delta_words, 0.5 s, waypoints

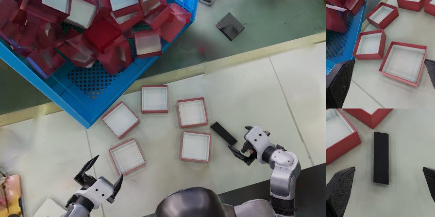R 233 906 159, -54 65 53, 70 0 71, 77. L -146 825 62, 40 48 78, 72 37 -59, 81. Camera 964, 0 96 27, 100 0 0

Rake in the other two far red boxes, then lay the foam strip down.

R right 12 up 40 away 3 tipleft 1 open 5 L right 0 open 1
